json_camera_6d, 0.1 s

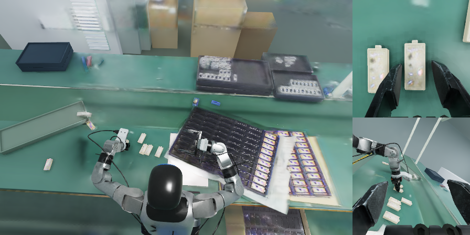R 28 104 925, -97 -22 1, 22 -97 11, 81. L -293 157 1161, 3 9 100, 98 20 -5, 39. Camera 1061, 1 -57 -82
{"right": {"position": [0.028, 0.104, 0.925], "rotation": [0.020, -0.111, -0.994, 0.223, -0.968, 0.113], "gripper": 0.081}, "left": {"position": [-0.293, 0.157, 1.161], "rotation": [0.205, -0.975, 0.084, 0.978, 0.201, -0.050], "gripper": 0.039}}

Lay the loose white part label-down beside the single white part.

{"right": {"position": [0.028, 0.104, 0.925], "rotation": [0.020, -0.111, -0.994, 0.223, -0.968, 0.113], "gripper": 0.082}, "left": {"position": [-0.294, 0.157, 1.160], "rotation": [0.203, -0.976, 0.082, 0.979, 0.200, -0.048], "gripper": 0.040}}
